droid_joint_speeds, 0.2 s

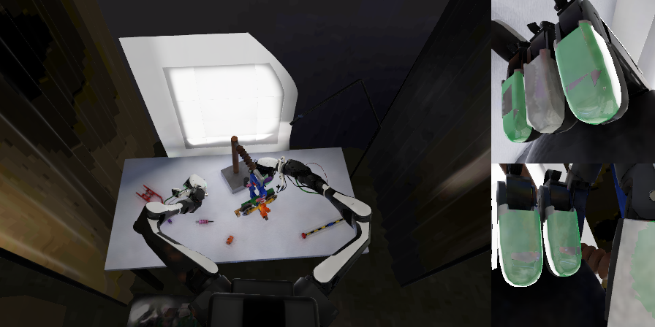R joints -16 -77 85 84 -18 -112, 468 24 181, -52 84 -18, -85 -52 6, 12, tips 45 95 71, 49 57 76, 24 79 11, 36 79 -5, 51 78 -21. L joints 47 -63 73 -78 -33 151, 478 341 24, 0 19 -98, 100 -5 -1, 15, tips 22 -96 66, 22 -52 69, 16 -78 7, 32 -76 -5, 50 -74 -17. Camera -192 45 1306, 56 2 -83, 3 -100 0

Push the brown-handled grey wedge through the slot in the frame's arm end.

[0.00, 0.00, 0.00, 0.00, 0.00, 0.00, 1.00, 0.000, 0.000, 0.000, 0.000, 0.000, 0.000, 0.000, 0.000, 0.000, 0.000, 0.000, 0.000, 0.000, 0.000, 0.000, -0.11, 0.11, -0.10, -0.14, 0.01, 0.18, 1.00, 0.000, 0.000, 0.000, 0.000, 0.000, 0.000, 0.000, 0.000, 0.000, 0.000, 0.000, 0.000, 0.000, 0.000, 0.000]
